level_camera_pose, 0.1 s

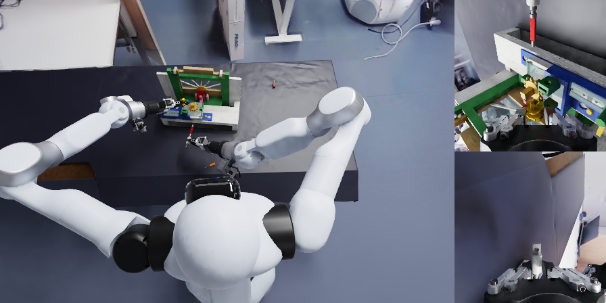R -171 1043 420, -81 45 37, -43 -89 13, 16. L -208 1002 575, 67 58 47, -67 74 6, 27. Camera 1167, -1 94 34, 100 1 0
R457761355419545537457411513016 L448751394567558547433574506027

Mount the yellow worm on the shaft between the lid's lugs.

R454760358416539538461408508000 L448752394567558547432573506000
